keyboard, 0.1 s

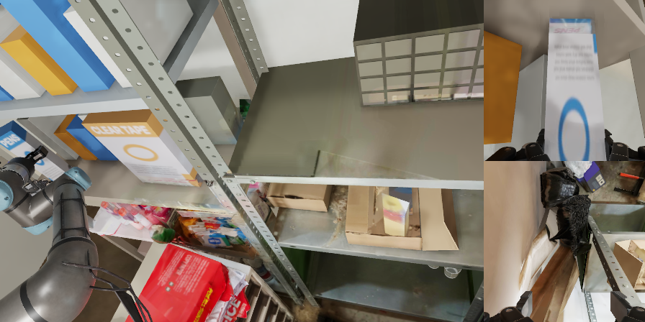R 406 501 130, 11 88 46, -97 -1 26, 87. L -970 563 730, -38 34 86, -91 0 -41, 61. Camera 929, -27 73 63, 94 35 0

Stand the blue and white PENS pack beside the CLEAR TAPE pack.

L> d2 r4 s2 x40
